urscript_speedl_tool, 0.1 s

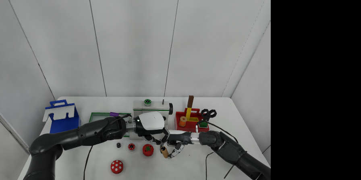R 137 761 380, -62 40 -68, -68 16 72, 25, tips -59 130 173, -54 178 166, -41 122 106, -59 127 97, -85 124 93. L 105 642 376, 36 92 -13, 91 -32 25, 5, tips -7 139 181, -6 164 176, 5 124 115, 24 130 113, 45 130 116. Camera 828, -1 67 74, 100 1 0

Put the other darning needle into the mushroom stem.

speedl(in_tool([0.000, 0.000, 0.000, 0.00, 0.00, 0.00]), a=5) # right
rq_move(255) # right
set_thumb([0.000, 0.000, 0.000]) # right
set_index([0.000, 0.000, 0.000]) # right
set_middle([0.000, 0.000, 0.000]) # right
set_ring([0.000, 0.000, 0.000]) # right
set_little([0.000, 0.000, 0.000]) # right
speedl(in_tool([0.005, -0.001, 0.010, 0.00, 0.00, 0.00]), a=5) # left
rq_move(255) # left
set_thumb([0.000, 0.000, 0.000]) # left
set_index([0.000, 0.000, 0.000]) # left
set_middle([0.000, 0.000, 0.000]) # left
set_ring([0.000, 0.000, 0.000]) # left
set_little([0.000, 0.000, 0.000]) # left
